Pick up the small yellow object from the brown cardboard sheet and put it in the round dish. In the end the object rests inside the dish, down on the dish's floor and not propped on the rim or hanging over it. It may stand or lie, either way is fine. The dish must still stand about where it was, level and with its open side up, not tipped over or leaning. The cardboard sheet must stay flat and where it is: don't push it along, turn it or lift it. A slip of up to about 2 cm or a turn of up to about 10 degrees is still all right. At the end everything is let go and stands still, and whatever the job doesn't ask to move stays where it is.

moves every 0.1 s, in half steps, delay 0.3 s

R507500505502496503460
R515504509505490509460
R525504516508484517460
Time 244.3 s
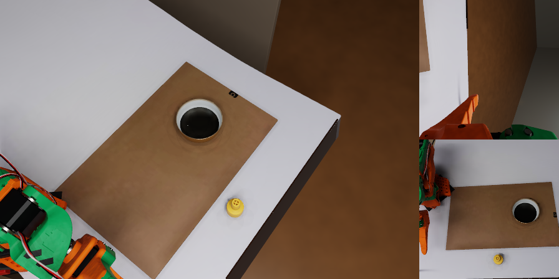C564 R485615260571553454456585531115

R533504522512480521460
R537504527511476524472
R536506530510474525486
R537506534510474525500
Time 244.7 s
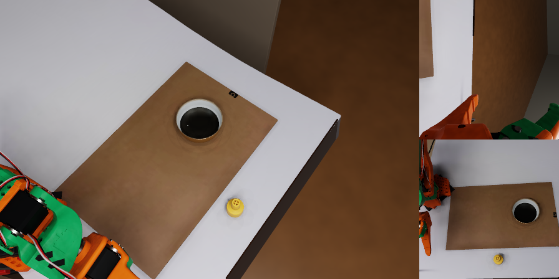C564 R489616263568564464444577532060

R536506536509474528500
R534508540508474529500
R533510542507474528500
R530512545505474529500
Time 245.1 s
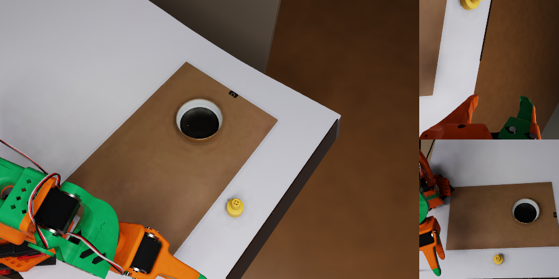C564 R496617269559578481426562526046

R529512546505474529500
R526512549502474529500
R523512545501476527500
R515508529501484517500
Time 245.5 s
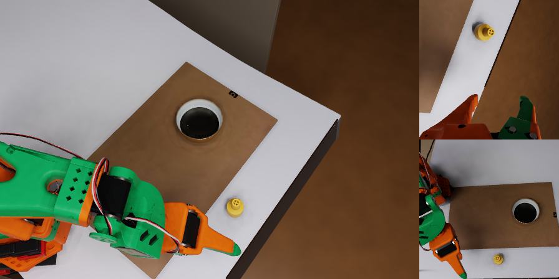C564 R503619278543590494411543514046

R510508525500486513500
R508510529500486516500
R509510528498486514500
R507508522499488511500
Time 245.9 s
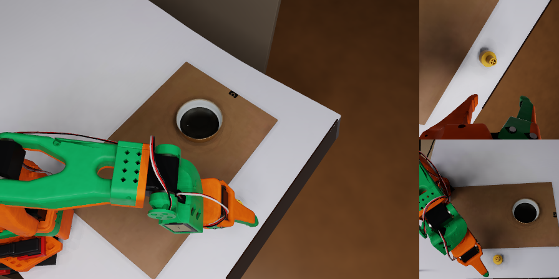C564 R506620285529596499404529504046

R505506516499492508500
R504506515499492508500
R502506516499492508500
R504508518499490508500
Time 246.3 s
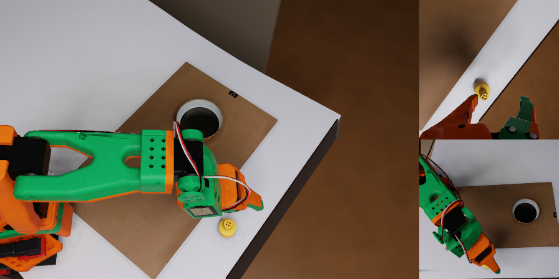C564 R508621289522598501402522497046

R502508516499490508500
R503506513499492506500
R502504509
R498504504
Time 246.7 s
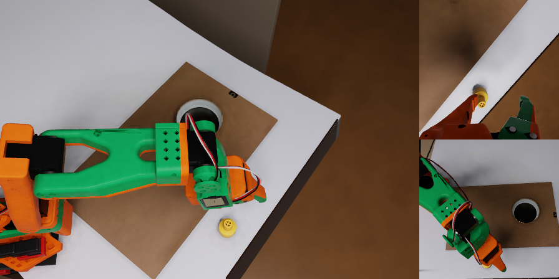C564 R509622292516599501402516493046

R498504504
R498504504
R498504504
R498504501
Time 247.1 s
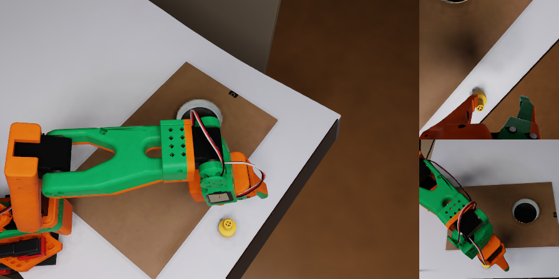C564 R509622292516599502402516492046

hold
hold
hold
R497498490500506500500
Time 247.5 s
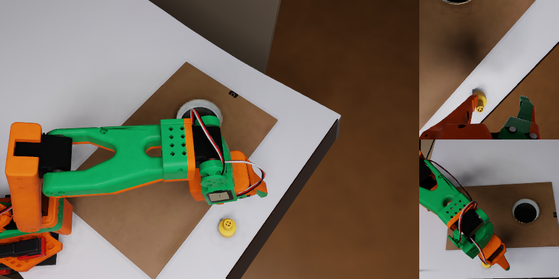C564 R509622293516599502402516490046

R494494479500510500500
R494492477500512500500
R495494478500510500500
R495498481500508500500
R494500482500508500500
R494500482500508500500
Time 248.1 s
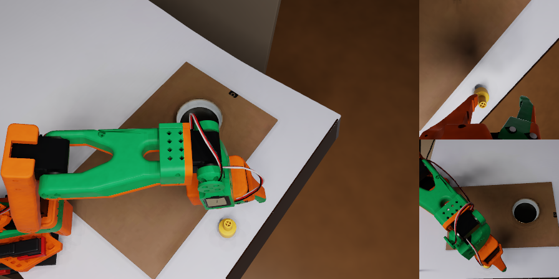C564 R508622290515599501401515494046

R494500482500510500500
R496500482500510497500
R499500488500506497500
R499500493
